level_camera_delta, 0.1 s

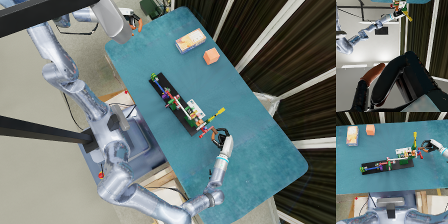R 251 894 107, -58 1 81, 81 0 58, 17, tips -34 96 109, -58 114 139, -43 77 79, -57 76 66, -73 78 56. L -145 649 527, 59 3 -81, 81 -1 59, 25, tips 13 94 119, 35 123 141, 30 83 80, 44 81 69, 59 84 56. Camera 1051, 0 97 24, 100 0 0

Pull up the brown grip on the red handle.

R498483499501500500483t500500501i500500500 L500500500500500500502t500500499i500500500
